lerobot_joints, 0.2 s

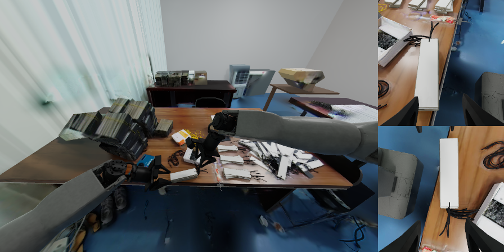R joints -93 -44 95 114 -45 -48 56, 456 9 125, -15 40 -90, 97 22 -7, 49. L joints -1 66 -13 -129 40 29 44, 409 149 71, 19 -82 -54, -98 -21 -1, 49. Torso joints -520. Base. Camera 154 60 534, 82 -1 -58, -1 -100 0
{"right_j1.pos": -92.9, "right_j2.pos": -44.2, "right_j3.pos": 95.0, "right_j4.pos": 113.7, "right_j5.pos": -44.8, "right_j6.pos": -48.1, "right_j7.pos": 55.7, "right_grip.pos": 55, "left_j1.pos": -0.7, "left_j2.pos": 66.3, "left_j3.pos": -13.0, "left_j4.pos": -129.0, "left_j5.pos": 40.1, "left_j6.pos": 29.3, "left_j7.pos": 44.0, "left_grip.pos": 55, "t1.pos": -520.0, "forward.pos": 0.0, "left.pos": 0.0, "turn_left.pos": 0.0}

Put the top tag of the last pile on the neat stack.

{"right_j1.pos": -93.2, "right_j2.pos": -44.7, "right_j3.pos": 95.0, "right_j4.pos": 114.0, "right_j5.pos": -44.8, "right_j6.pos": -47.9, "right_j7.pos": 56.2, "right_grip.pos": 55, "left_j1.pos": -2.5, "left_j2.pos": 67.1, "left_j3.pos": -11.7, "left_j4.pos": -130.1, "left_j5.pos": 40.8, "left_j6.pos": 29.4, "left_j7.pos": 43.2, "left_grip.pos": 55, "t1.pos": -520.0, "forward.pos": 0.0, "left.pos": 0.0, "turn_left.pos": 0.0}
